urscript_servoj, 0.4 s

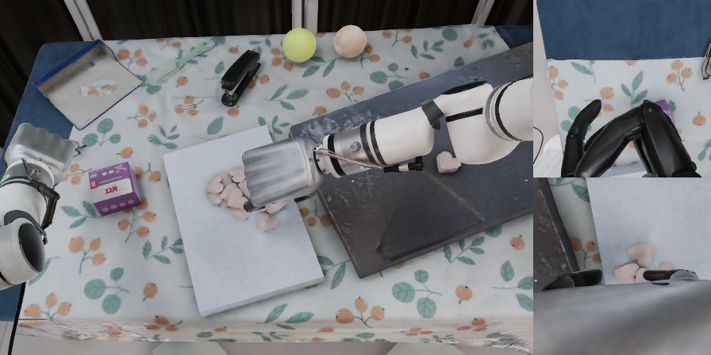R joints 89 -94 -18 -56 -115 55 14, 371 59 70, -1 1 -100, -23 97 1, 44, tips -14 92 126, -24 130 141, -27 82 85, -45 82 84, -55 84 62. L joints -74 -69 29 -117 3 74 50, 371 417 105, -13 11 -99, 99 -2 -13, 51, tips 31 87 124, 48 130 135, 39 81 78, 58 80 75, 65 81 53. Camera 21 16 740, 50 8 -86, 4 -100 -7
servoj([1.5599, -1.6349, -0.3115, -0.9734, -2.0054, 0.9604, 0.2511]) # right
rq_move(138) # right
set_thumb([-0.014, 0.092, 0.126]) # right
set_index([-0.024, 0.130, 0.141]) # right
set_middle([-0.027, 0.082, 0.085]) # right
set_ring([-0.045, 0.082, 0.084]) # right
set_little([-0.055, 0.084, 0.062]) # right
servoj([-1.2940, -1.2043, 0.5106, -2.0378, 0.0513, 1.2993, 0.8704]) # left
rq_move(117) # left
set_thumb([0.031, 0.087, 0.124]) # left
set_index([0.048, 0.130, 0.135]) # left
set_middle([0.039, 0.081, 0.078]) # left
set_ring([0.058, 0.080, 0.075]) # left
set_little([0.065, 0.081, 0.053]) # left

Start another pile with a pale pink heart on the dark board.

servoj([1.5821, -1.6943, -0.3181, -0.9198, -2.0253, 0.9773, 0.2563]) # right
rq_move(139) # right
set_thumb([-0.014, 0.093, 0.126]) # right
set_index([-0.024, 0.129, 0.141]) # right
rq_move(106) # left
set_thumb([0.031, 0.088, 0.123]) # left
set_index([0.048, 0.129, 0.135]) # left
